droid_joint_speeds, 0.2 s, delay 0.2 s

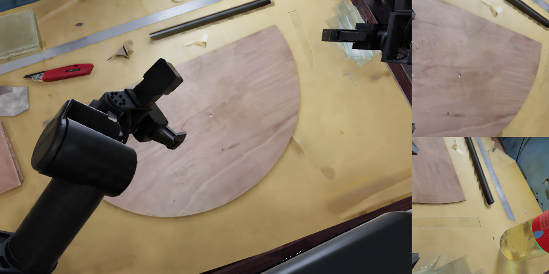R joints 4 -69 8 -97 -100 34 -6, 464 -387 115, 64 35 -69, -4 -88 -48, 107. L joints 144 144 132 -123 3 75 -53, 406 47 142, 13 -51 -85, -97 -26 0, 107. Camera 167 57 822, 24 -9 -97, -37 -93 0

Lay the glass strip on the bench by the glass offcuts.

[0.16, -0.05, -0.18, -0.05, -0.07, 0.01, -0.02, 0.00, 0.00, 0.00, 0.00, 0.00, 0.00, 0.00, 0.00, 0.00]
